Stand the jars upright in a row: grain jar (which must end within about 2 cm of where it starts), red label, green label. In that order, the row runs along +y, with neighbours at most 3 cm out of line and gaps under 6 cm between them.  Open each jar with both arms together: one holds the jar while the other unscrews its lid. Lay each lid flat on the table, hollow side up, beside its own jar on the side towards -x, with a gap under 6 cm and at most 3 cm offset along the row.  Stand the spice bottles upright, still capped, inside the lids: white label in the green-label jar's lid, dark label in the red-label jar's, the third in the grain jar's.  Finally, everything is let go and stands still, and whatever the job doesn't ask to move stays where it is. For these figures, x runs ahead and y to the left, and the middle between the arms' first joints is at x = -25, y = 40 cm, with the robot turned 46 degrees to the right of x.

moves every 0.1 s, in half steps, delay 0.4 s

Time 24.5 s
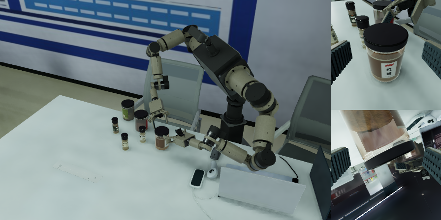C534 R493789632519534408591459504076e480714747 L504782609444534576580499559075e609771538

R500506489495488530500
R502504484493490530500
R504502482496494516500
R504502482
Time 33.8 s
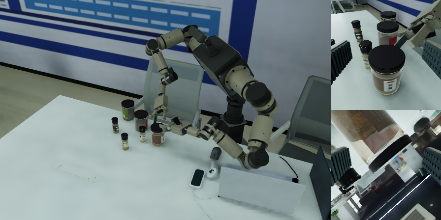C534 R490788641494534406574438473075e478711752 L497769618438529573576500565075e602772541

R496506494503488533500
R498504493503488533500
R498504493503488533500
R498504493501488532500
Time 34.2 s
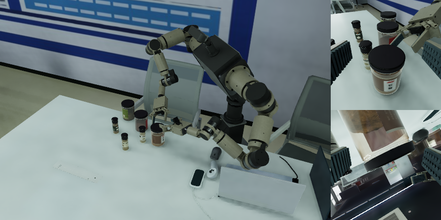C534 R489789640494534406591462481075e481709747 L497769618438529573576500565075e602772541

R498504489501488530500
R497506484502488529500
R498502482500494517500
R499500480
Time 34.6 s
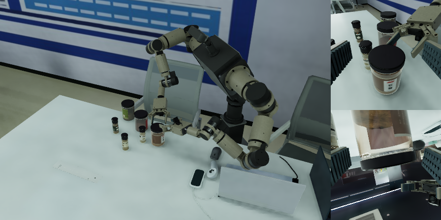C534 R488790638494534406599487489075e485707742 L497769618438529573576500565075e602772541

R500500483
R499500485
R499500487e493510506
R500500494e491508507
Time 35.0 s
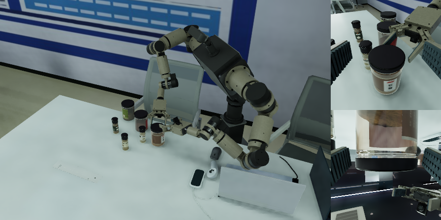C534 R488791635495534406600500494075e487708739 L497769618438529573576500565075e602772541

hold
R500500500500500500460
R500500500500500500460
R500500500500500500460
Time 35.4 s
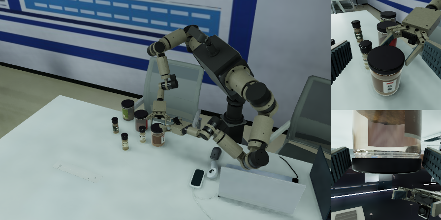C534 R488791632495534406600500494075e487709739 L497769618438529573576500565075e602772541

R500500500500500500460
R500500500500500500460
R500498500
R500494500
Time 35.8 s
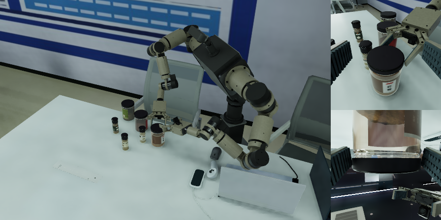C534 R488791632495534406600500494074e487709739 L497769618438529573576500565075e602772541

R500486500
R500478500
R500474500500500500460
R498472499500500500460
R498480499500500500460e491488512
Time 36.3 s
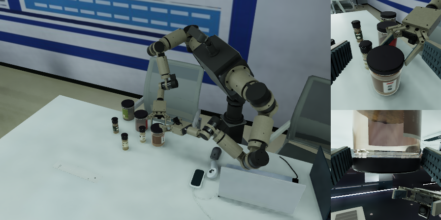C534 R488790632495534406600500494071e487708739 L497769618438529573576500565075e602772541

R500492500e492498510
hold
hold
hold
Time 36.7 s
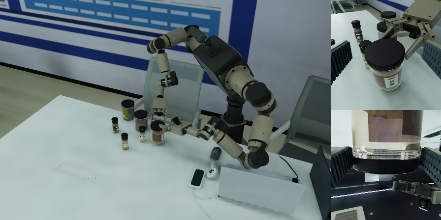C534 R488785632495534406600500495071e487704740 L497769618438529573576500565075e602772541

R500510500
R500520500
R500522500
R500520500
R500514500
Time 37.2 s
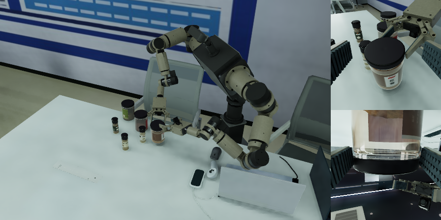C534 R488785632495534406600500494071e486704741 L497769618438529573576500565075e602772541

R500510500
R502512501
R502508501
hold
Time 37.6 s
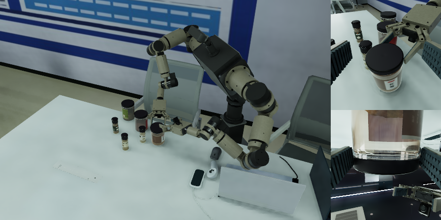C534 R488789632495534406600500494070e486708740 L497769618438529573576500565075e602772541

R500500500500500500514
R500500500500500500507
R500500500500500500506
hold
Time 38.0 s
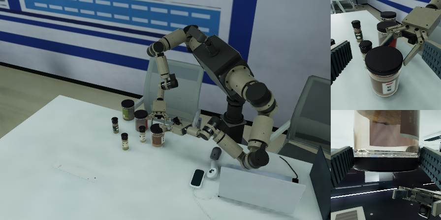C534 R488791632495534406600500494070e486710740 L497769618438529573576500565075e602772541

hold
hold
hold
R501502498
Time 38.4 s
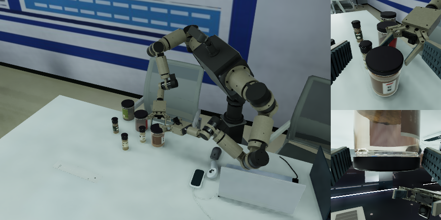C534 R488791632495534406600500494074e486710740 L497769618438529573576500565075e602772541

R500502496
R500502496e493508506
R500500496e493508508
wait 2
R500502500500500500460
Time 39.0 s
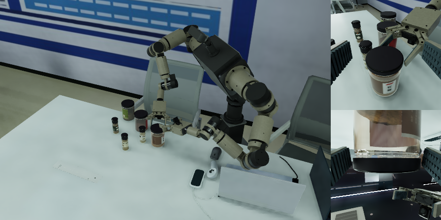C534 R488791632495534406600500494075e486710740 L497769618438529573576500565075e602772541

R500502500500500500460
R500500500500500500460
R500500500500500500460
R500500500500500500460
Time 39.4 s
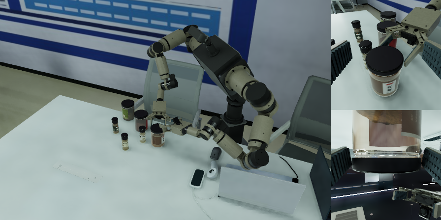C534 R488791631495534406600500494074e485711741 L497769618438529573576500565075e602772541

R500498500
R500494500
R500486500
R501478498
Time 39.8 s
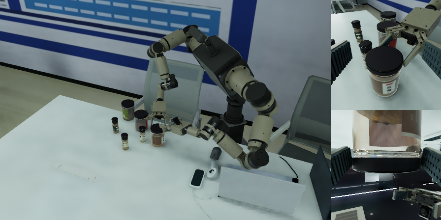C534 R488791631495534406600500494073e485711741 L497769618438529573576500565075e602772541

R499474497
R498470499
R500480500
R500492500
hold
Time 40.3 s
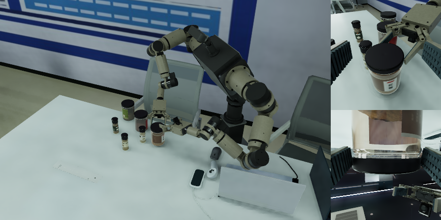C534 R488788631495534406600500494073e485708741 L497769618438529573576500565075e602772541

hold
hold
R500486500 L500500506
R499476502 L498502512502498501500
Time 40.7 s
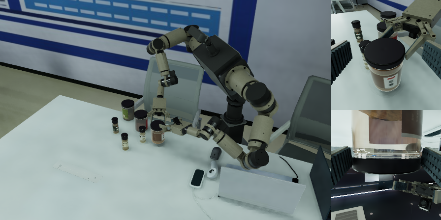C534 R488785631495534406600500494073e485705742 L497769618438529573576500565075e602772542

R499472504 L497504514
R498472506 L497506514502498501500
R499484504 L499502508
R499484502 L499502508
R499476504 L494502511501496503500
R496472505 L493502512e501516522
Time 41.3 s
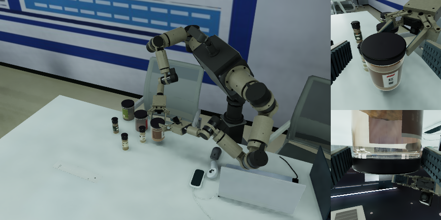C534 R488780632495534406600500494073e485701742 L497770620437528572575500566075e602773543

R497476503 L498502512
R496476505500502500490 L494500511502496501500
R495474507 L491500512501494503500
R494472504500502500490 L493498514501496503500
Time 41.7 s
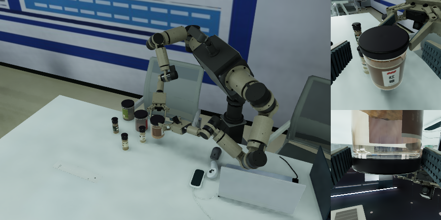C534 R488775633495534406600500495073e485697744 L496770622435527571574501567075e602775545

R497482503 L495498509
R496482505 L495498509503496503500
R492476505500504500490 L490496509503494503500
R491474507 L489496511504494501500
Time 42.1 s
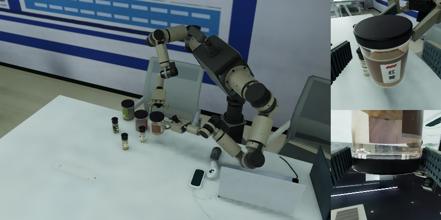C534 R487770634494534406600500493073e486691745 L494770625433526569572501569075e602777549

R491476507500504500490 L487490512505492504500e501522537
R486476508500506500490 L487488512504490506500e501524543
R487476506499506502490 L487488512504490506500
R492482505 L490492509503494503500
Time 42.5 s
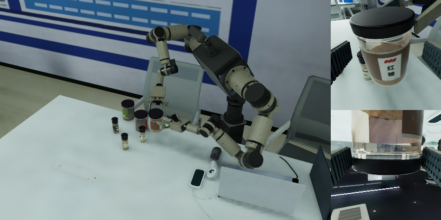C534 R485766635492534406600500491073e487687747 L492769627430523567569501572075e601780552

R490486505500504500490 L489490507503492503500
R483482506500508500490 L485482507504488506500
R483480506500508500490 L486482510506488507500
R483486504500506500490 L488484508507488505500
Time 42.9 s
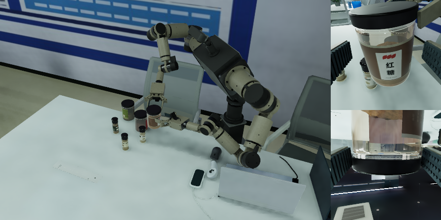C534 R483761637488534407599500487073e489682748 L489767629424518563564502577075e601784560

R485490505500506500490 L491484507505490504500
R486492503500506500490 L492484505504492506500
R489494502 L492488504503492503500
R489494502500504500490 L494490504503492503500
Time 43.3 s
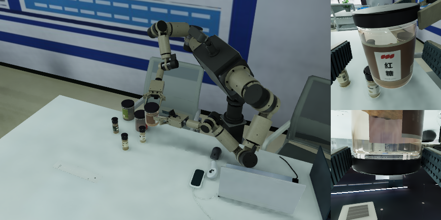C534 R479757638483534408598500482073e491678748 L486763630418512555556502583075e602788569

R490494503e519488488 L494490504503494503500
R491496501e517488489 L495492502504496501500
R491496501499502502490 L497490501503496503500
R491496501 L497492501501494503500e505506534
